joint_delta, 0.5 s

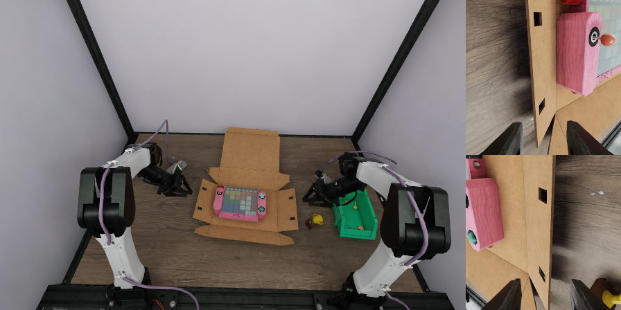R joints -6 100 68 -58 -38 -2, 312 -230 88, 5 61 -79, -6 -79 -62, 31. L joints 3 109 79 -64 42 11, 335 215 91, -2 -66 -75, -9 -74 66, 28. Camera -130 48 804, 68 0 -73, 2 -100 1

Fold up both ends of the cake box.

R496519504495481494501 L503523491486525509501
